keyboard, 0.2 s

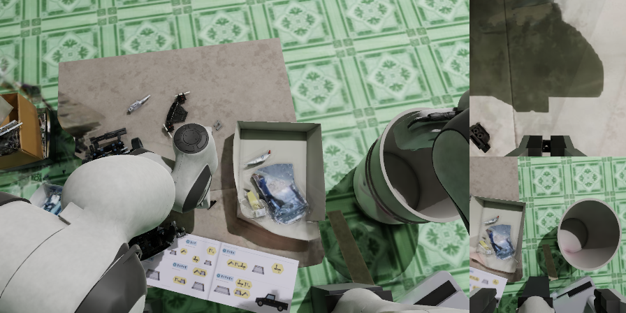R 342 550 193, 2 100 1, 100 -2 9, 78. L -84 942 238, 1 100 -1, -4 1 100, 6. Camera 989, 0 96 29, 100 0 0

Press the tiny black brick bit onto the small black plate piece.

L> d6 s20 q8 x4
